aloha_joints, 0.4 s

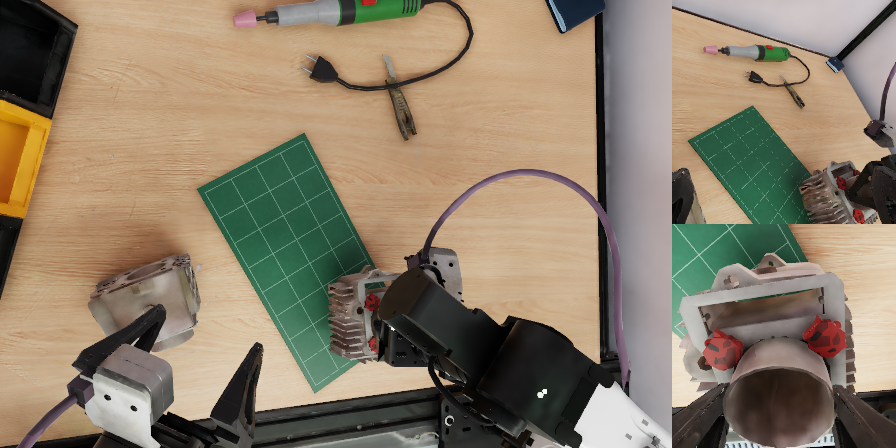R joints 51 96 80 -76 0 57, 183 -76 141, -1 -2 -100, -10 -100 2, 54. L joints -23 30 37 -29 12 -31, 212 171 266, 75 -55 -37, -32 -78 54, 93. Camera 306 207 714, 0 -33 -94, -2 -94 33
[-0.406, 0.524, 0.653, -0.511, 0.210, -0.547, 1.00, 0.895, 1.675, 1.396, -1.321, -0.001, 0.991, 0.58]

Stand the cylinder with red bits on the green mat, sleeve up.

[-0.406, 0.524, 0.653, -0.511, 0.210, -0.547, 1.00, 0.959, 1.719, 1.431, -1.268, 0.010, 1.320, 0.47]
